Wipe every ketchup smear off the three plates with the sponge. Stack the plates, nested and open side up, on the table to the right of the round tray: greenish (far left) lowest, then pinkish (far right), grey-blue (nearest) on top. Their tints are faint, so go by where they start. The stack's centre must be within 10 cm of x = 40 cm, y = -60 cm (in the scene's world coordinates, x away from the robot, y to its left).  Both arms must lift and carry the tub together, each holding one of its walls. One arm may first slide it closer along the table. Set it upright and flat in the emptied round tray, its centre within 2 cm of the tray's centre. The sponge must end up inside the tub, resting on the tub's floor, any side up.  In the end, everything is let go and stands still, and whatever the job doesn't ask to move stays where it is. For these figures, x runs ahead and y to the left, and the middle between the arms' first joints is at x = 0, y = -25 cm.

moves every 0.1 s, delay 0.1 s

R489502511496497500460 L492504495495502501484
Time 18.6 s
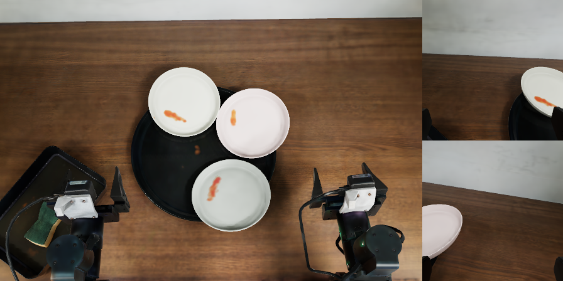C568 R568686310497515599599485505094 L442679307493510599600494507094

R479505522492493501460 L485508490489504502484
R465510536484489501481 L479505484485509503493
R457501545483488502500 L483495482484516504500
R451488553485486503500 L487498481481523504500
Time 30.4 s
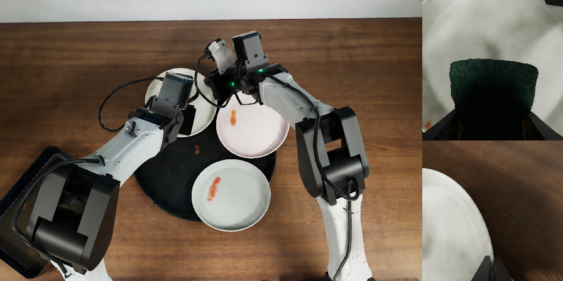C568 R499717379442572537572525564003 L479711355500583555598511484046

L502490517506497500500
L500489514505497500500
L500489513505498501500
L500489513504498501500
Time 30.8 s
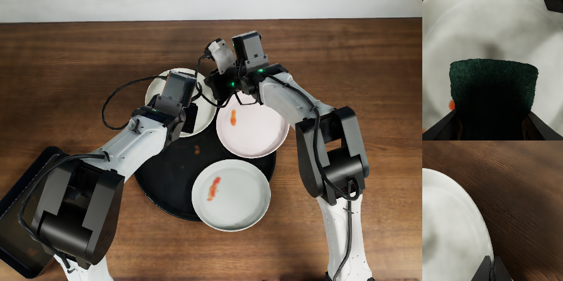C568 R499717379442572537572525564003 L480712356499583556598511485046

L500490513504498501500
L500490512504498500500
L500492511504498500500
L500492511504499501500
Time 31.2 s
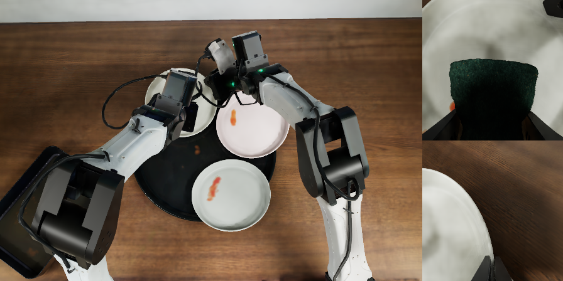C568 R499717379442572537572525564003 L480711357499582557598511486046

L499492510504499501500
L500492510504499501500
L500492510504499501500
L499492510503499501500
L499492510503499501500
L499492510504499501500
L499492510504499501500
L499492510503499501500
L499492510503499501500
L499492510504499501500
L499492510504499501500
L499492510503499501500
L499492510503499501500
L499492510504499501500
L499492510504499501500
L499492510503499501500
L499504514505499500500
L498517518507499499500
L497525515505499500500
L494532505
L494523497
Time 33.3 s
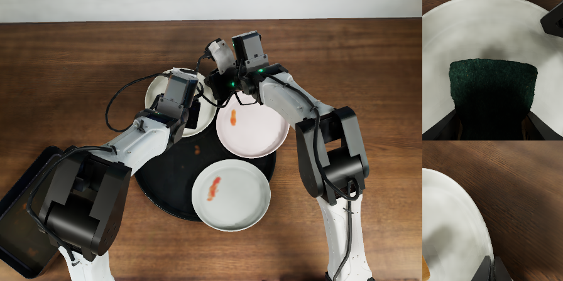C568 R499717379442572537572525564003 L482715361501578562599509487046

L494514493
L487509490
L479507488
L478505492
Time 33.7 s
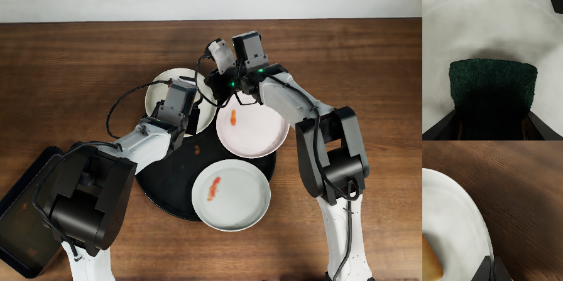C568 R499717379442572537572525564003 L481719359502577563599509487046

L476504499498499502500
L475503505498499502500
L474502508498498503500
L476501513498498504500
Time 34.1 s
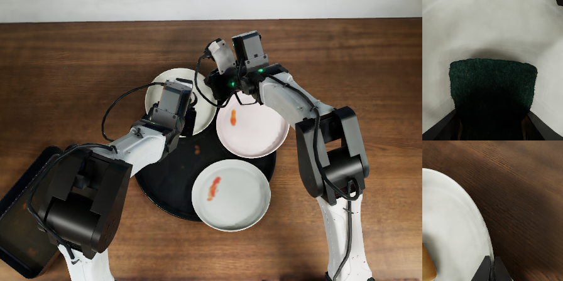C568 R499717379442572537572525564003 L480719359505578563599506484046

L478500518499497504500
L489501519500497505500
L500503518501497504500
L506504509500497504500
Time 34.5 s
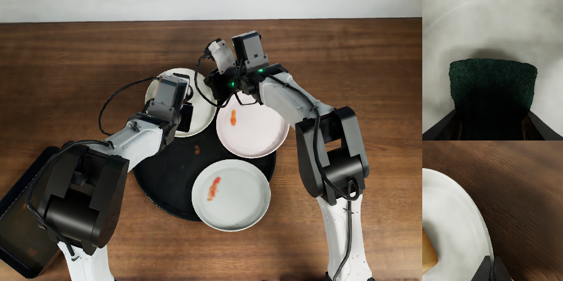C568 R499717379442572537572525564003 L478719362504579561599507485046

L509506502500498503500
L506507493
L502509487
L491510484
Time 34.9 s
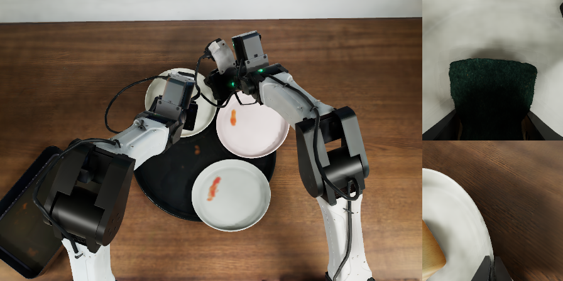C568 R499717379442572537572525564003 L480719363501578563599510487046

L483509481
L480507488497498501500
L480506496497499501500
L479504504497499501500
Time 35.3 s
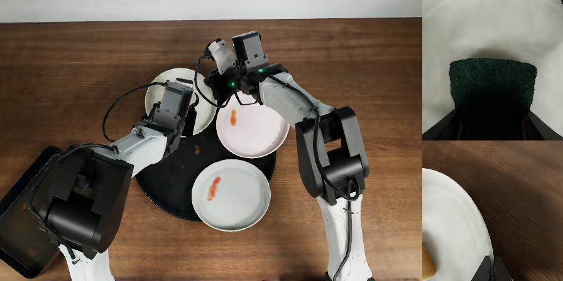C568 R499717379442572537572525564003 L479719359502577564599509486046

L477503507498499502500
L479501512498498503500
L481500517499497503500
L488501518499497504500
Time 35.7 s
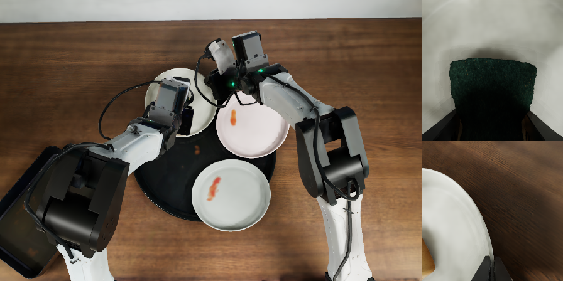C568 R499717379442572537572525564003 L478719360504579562599507485046

L495502517500497503500
L499504513501498503500
L500504510501498503500
L500505507500498503500
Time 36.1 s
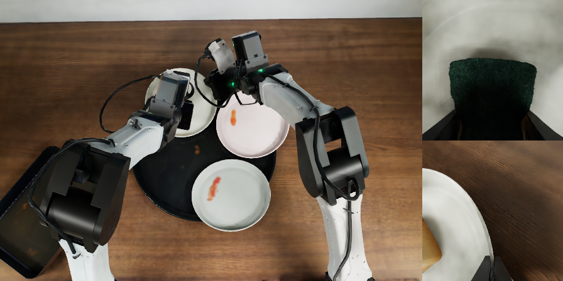C568 R499717379442572537572525564003 L478719363502579562599508486046

L503505504
L505506502
L506506500
L506507500
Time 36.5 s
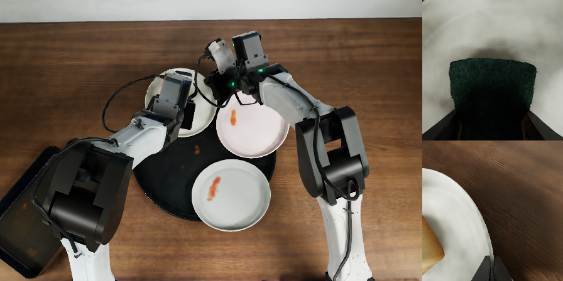C568 R499717379442572537572525564003 L479719363500578562599510487046

L504507500
L502507501
L501507501
L500508502
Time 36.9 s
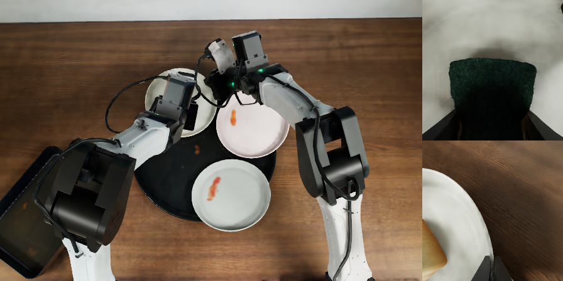C568 R499717379442572537572525564003 L480719363500578562599510487046

L500500500500500500500
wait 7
L501487498
L502475496
L503453493
L503433496504499499500
L489425498508499497500
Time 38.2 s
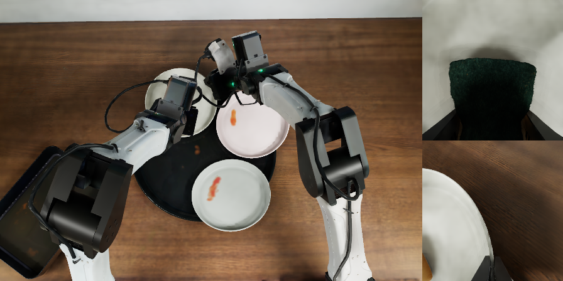C568 R499717379442572537572525564003 L480715356498584555598512485046

L472428497511499496500
R498484502 L456444491509499497500
R496469504 L441464482504499500500
R512452502499505500497 L448478481
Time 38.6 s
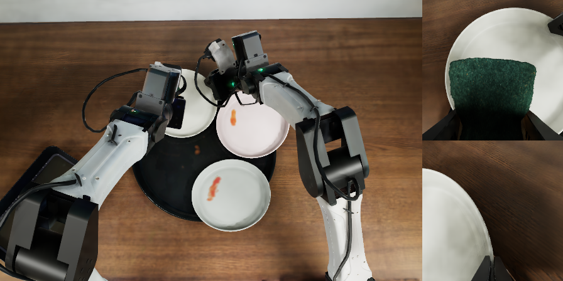C568 R500717378444575534573526563003 L468697353499579561599510489046

R526437501500509501497 L460482485502503501500
R548440493499514502497 L475483491503504500500
R565444492500518503497 L482485493503504500500
R577460485496521502497 L489488496503503500500
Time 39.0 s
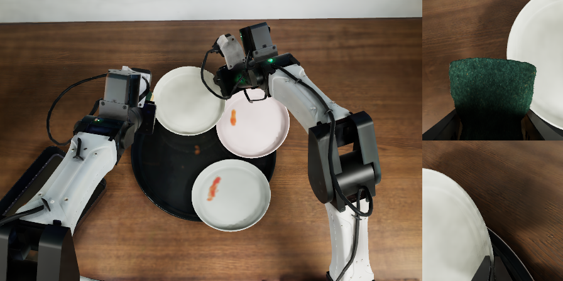C568 R512706375449578537580527554003 L458694349499580561599510489046

R578475480493521501497 L493489498502502500500
R575483477493520501497 L495490500
R573482478495519501497 L495489501503501500500
R574481479498518502497 L494488503504501500500
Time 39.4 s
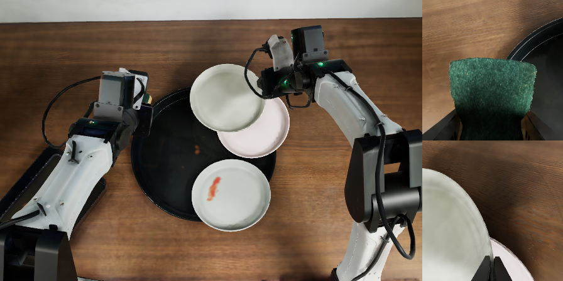C568 R535704368458582539589529535003 L458695348500580560599509487046

R574482479500517502497 L494488502504501500500
R573485479502516503497 L494488502504500500500
R572487479503514502497 L494488502504500500500
R570487480504513502497 L494488503504500501500
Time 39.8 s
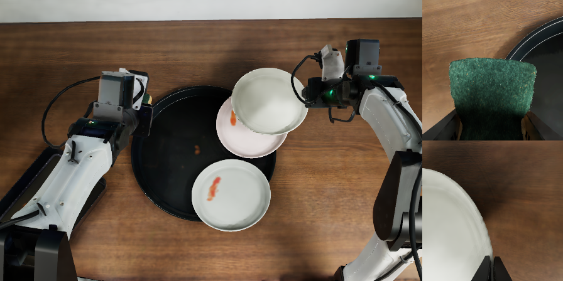C568 R565704360469584544595529510003 L458695348501580560599509486046

R569486481505512502497 L494488502504500501500
R567491481505511503497 L494488503504500500500
R565497481505510503497 L494488502504500500500
R561509482505508502497 L494488502504500500500
